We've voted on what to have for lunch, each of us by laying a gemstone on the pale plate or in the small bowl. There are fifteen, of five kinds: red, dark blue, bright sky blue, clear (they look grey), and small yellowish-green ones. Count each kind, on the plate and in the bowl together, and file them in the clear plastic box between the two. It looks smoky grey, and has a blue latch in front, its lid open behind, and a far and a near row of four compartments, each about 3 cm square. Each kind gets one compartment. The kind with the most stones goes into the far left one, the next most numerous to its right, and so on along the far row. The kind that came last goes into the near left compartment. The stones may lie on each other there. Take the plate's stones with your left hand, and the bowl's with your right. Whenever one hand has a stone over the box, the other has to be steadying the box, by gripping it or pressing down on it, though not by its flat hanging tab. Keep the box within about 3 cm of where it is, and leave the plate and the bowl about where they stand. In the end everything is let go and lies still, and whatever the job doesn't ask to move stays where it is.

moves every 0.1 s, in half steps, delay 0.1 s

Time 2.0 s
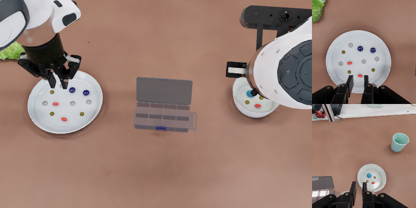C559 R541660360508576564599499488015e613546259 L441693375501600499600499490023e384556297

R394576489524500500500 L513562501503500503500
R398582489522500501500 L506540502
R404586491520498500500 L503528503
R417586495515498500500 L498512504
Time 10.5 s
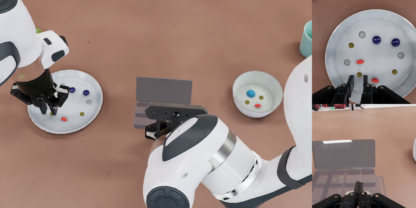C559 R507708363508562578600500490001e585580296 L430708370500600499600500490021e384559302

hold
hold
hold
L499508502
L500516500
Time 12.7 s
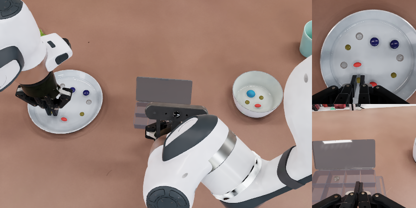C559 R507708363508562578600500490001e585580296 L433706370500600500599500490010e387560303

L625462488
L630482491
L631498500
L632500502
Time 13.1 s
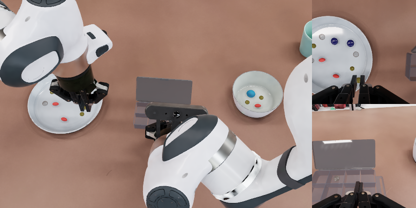C559 R507708363508562578600500490001e585580296 L464701367500600500599500490010e396564302

L623500507
L611504511
L582516516
L563524516
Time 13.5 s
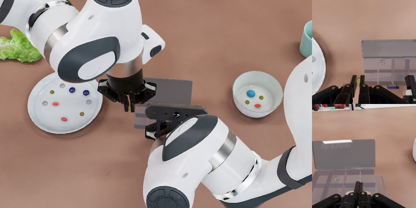C559 R507708363508562578600500490001e585580296 L484703368500600500599500490010e405571306

L532526512
L512522507
L498510506
L498500506
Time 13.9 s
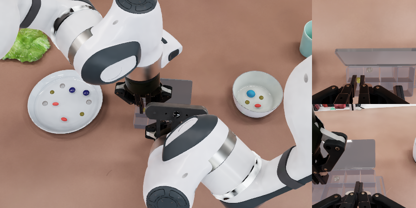C559 R507708363508562578600500490001e585580296 L488708370499600499600501490010e409577308

L499496502
L499496502
L499496502
L499496502
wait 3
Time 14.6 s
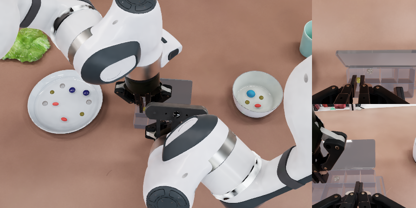C559 R507708363508562578600500490001e585580296 L488707370499600500599501490010e409577308

hold
L500500500500500500514
L500500500500500500511
L494484499500500500511
L487468499
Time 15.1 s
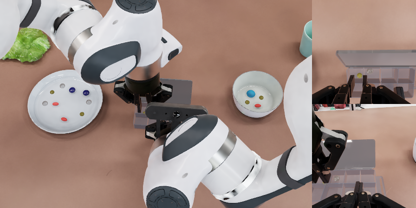C559 R507708363508562578600500490001e585580296 L488707370499600500599501490021e408575307

L449464493498484499500
L418476489499470497500
L386496492499448497500
L382502495501432498500
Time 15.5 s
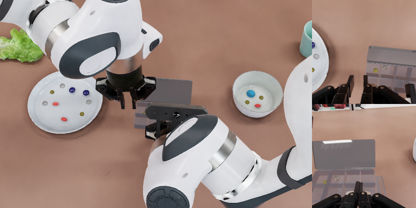C559 R507708363508562578600500490001e585580296 L473701369499600499599501513021e402568304

L394508498500436500500
L409510500501446498500
L432518501501462498500
L445522502501474498500
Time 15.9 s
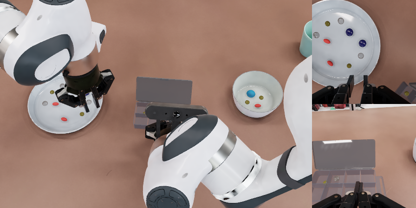C559 R507708363508562578600500490001e585580296 L452703369499600499586501551021e396562301

L473524502501486498500
L489522500
L502514501
L502506501
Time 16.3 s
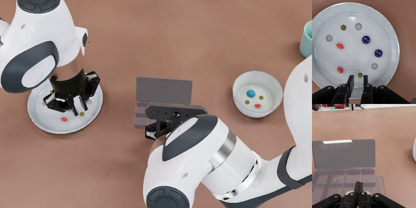C559 R507708363508562578600500490001e585580296 L449708369500600500583500556021e395562301

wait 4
L500508500
L500514500
L502520501
L504518502
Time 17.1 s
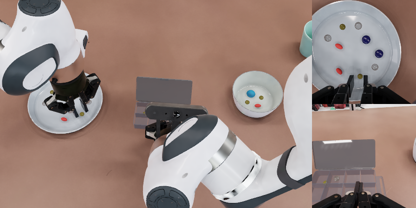C559 R507708363508562578600500490001e585580296 L449710369500600499583500556021e396563302

L504516502
L501516503
L499514502
L501508503
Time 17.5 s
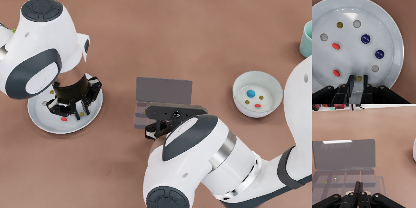C559 R507708363508562578600500490001e585580296 L449713369500600499583500556021e397564304

hold
hold
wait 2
L499502502500500500479
L500502500500500500479
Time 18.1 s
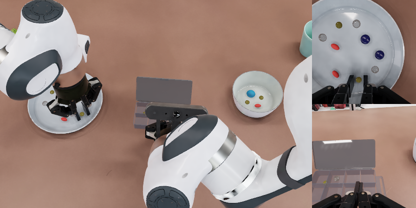C559 R507708363508562578600500490001e585580296 L449713369500600499583500556018e397565304

L500502500500500500482
L502502501500500500491
L504482500500502500491
L507464499500504500491
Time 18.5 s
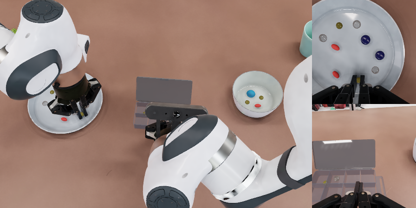C559 R507708363508562578600500490001e585580296 L449712370500600500583500556010e397564303

L533442495499524502491
L558432492499540502491
L598458494499560502491
L614484499499572502491
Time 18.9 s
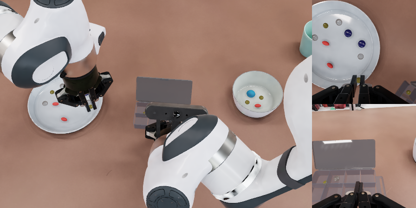C559 R507708363508562578600500490001e585580296 L461701369500600501595500530010e398564302

L611506511498564499491
L598506520498552499491
L566512524497530501491
L550524519499514502491
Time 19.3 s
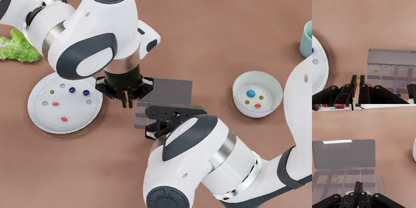C559 R507708363508562578600500490001e585580296 L483704372500600500600500492010e405573307

L524530510
L508522506
L497504503
hold
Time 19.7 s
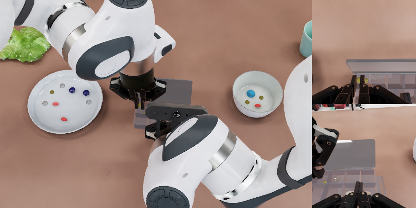C559 R507708363508562578600500490001e585580296 L485708373500600500600500490010e408577309

hold
hold
L498498499500500500517
L498498499500500500517
L492480499500500500516
